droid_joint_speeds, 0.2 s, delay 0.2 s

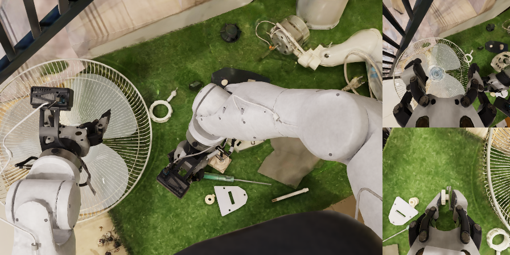R joints -4 -84 -55 -56 -50 -38 -30, 344 1 29, -36 54 -76, 83 56 0, 22. L joints 77 -79 -76 -111 74 -2 -58, 506 144 230, 76 -29 -59, -34 -94 2, 100. Camera 188 12 1074, 25 -8 -96, -31 -95 0

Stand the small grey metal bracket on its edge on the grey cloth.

[0.44, 0.35, -0.01, -0.65, 0.05, 0.04, 0.14, 1.00, 0.10, -0.03, 0.16, -0.05, 0.05, -0.03, 0.03, 0.21]
